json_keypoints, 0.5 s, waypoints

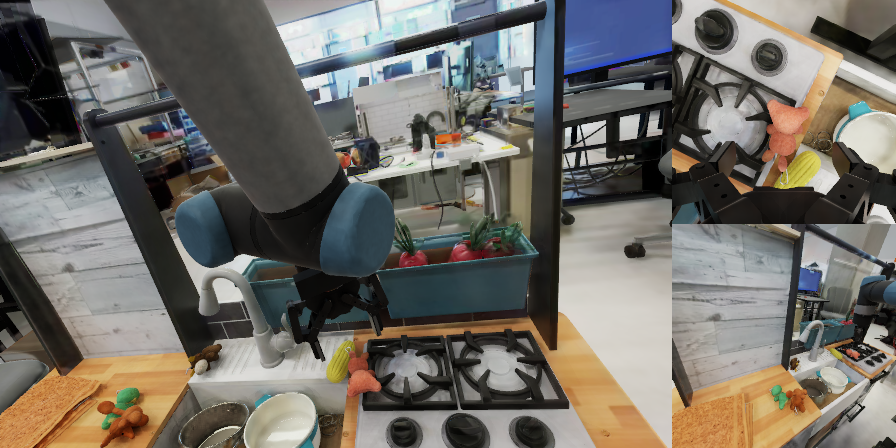R 623 -203 270, -10 -11 -99, -45 89 -6, 85. Camera 246 -323 625, 90 23 -38, 17 -96 -21
{"arm": {"points": [634.8, -189.5, 388.6, 647.0, -249.7, 272.9, 599.6, -156.3, 266.9]}}

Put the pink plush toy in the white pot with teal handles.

{"arm": {"points": [627.8, -198.8, 332.8, 640.7, -256.6, 216.0, 593.3, -163.1, 211.7]}}
